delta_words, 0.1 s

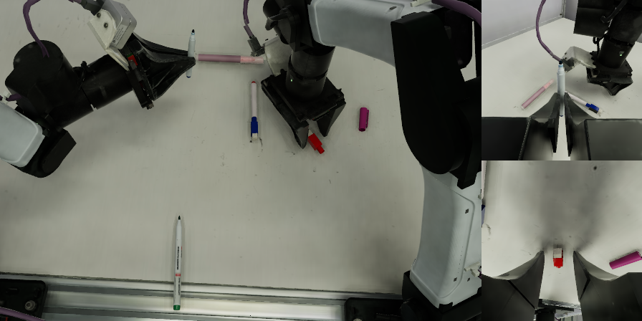R 116 688 391, 0 100 1, 85 -1 53, 40. L -79 564 443, 84 -6 55, 54 -8 -84, 8. Camera 704, 0 90 44, 100 -1 0

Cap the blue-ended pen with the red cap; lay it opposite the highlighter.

R down 6 near 2 tipnear 1 open 1 L close 8
